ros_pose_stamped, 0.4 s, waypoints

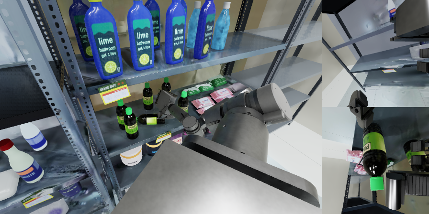R 335 -693 116, -31 -70 -65, -69 63 -36, 100, tips -60 -40 150, -91 -152 147, -68 -174 144, -6 -90 62. L 444 392 -49, 83 33 -45, 32 -94 -11, 129, tips -62 47 147, -95 192 126, -74 219 119, -11 105 32. Base. Head -59 38. Camera 26 -49 655, 41 -68 -61, -85 -52 0
right_pose: {position: {x: 0.3349, y: -0.6925, z: 0.1157}, orientation: {x: 0.298, y: -0.857, z: 0.308, w: 0.285}}
right_gripper: {position: 0.0997}
right_thumb: {thumb_x: -0.0597, thumb_y: -0.0395, thumb_z: 0.1496}
right_index: {index_x: -0.0910, index_y: -0.1523, index_z: 0.1472}
right_middle: {middle_x: -0.0676, middle_y: -0.1735, middle_z: 0.1445}
right_ring: {ring_x: -0.0058, ring_y: -0.0895, ring_z: 0.0623}
left_pose: {position: {x: 0.4444, y: 0.3917, z: -0.0493}, orientation: {x: -0.843, y: -0.112, z: -0.509, w: 0.131}}
left_gripper: {position: 0.1290}
left_thumb: {thumb_x: -0.0616, thumb_y: 0.0471, thumb_z: 0.1467}
left_index: {index_x: -0.0947, index_y: 0.1917, index_z: 0.1260}
left_middle: {middle_x: -0.0736, middle_y: 0.2186, middle_z: 0.1191}
left_ring: {ring_x: -0.0111, ring_y: 0.1048, ring_z: 0.0323}
base: {forward: 0.0000, left: 0.0000, turn_left: 0.000}
head: {pan: -1.031, tilt: 0.659}

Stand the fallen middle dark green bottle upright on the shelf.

right_pose: {position: {x: 0.3844, y: -0.6460, z: 0.1129}, orientation: {x: 0.286, y: -0.931, z: 0.174, w: 0.145}}
right_gripper: {position: 0.1041}
right_thumb: {thumb_x: -0.0596, thumb_y: -0.0396, thumb_z: 0.1495}
right_index: {index_x: -0.0908, index_y: -0.1520, index_z: 0.1472}
right_middle: {middle_x: -0.0674, middle_y: -0.1732, middle_z: 0.1445}
right_ring: {ring_x: -0.0058, ring_y: -0.0894, ring_z: 0.0618}
left_pose: {position: {x: 0.4444, y: 0.3919, z: -0.0492}, orientation: {x: -0.843, y: -0.112, z: -0.509, w: 0.131}}
left_thumb: {thumb_x: -0.0616, thumb_y: 0.0470, thumb_z: 0.1467}
left_middle: {middle_x: -0.0735, middle_y: 0.2185, middle_z: 0.1191}
